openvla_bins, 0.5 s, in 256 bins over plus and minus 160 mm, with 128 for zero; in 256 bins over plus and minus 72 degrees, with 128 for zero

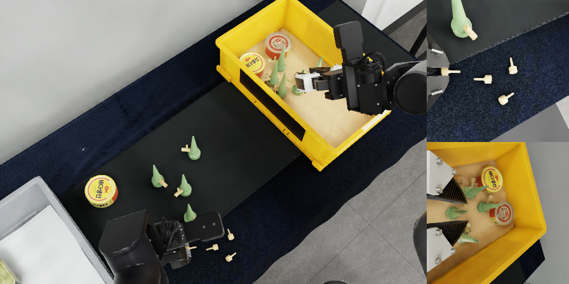R 235 -171 1229, -24 -22 95, 95 -25 18, 31. L -62 246 1110, 22 28 93, 24 91 -33, 11. Camera 1117, 0 -45 -89

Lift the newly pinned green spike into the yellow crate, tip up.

107 136 72 126 124 115 96 127 119 101 129 126 111 0
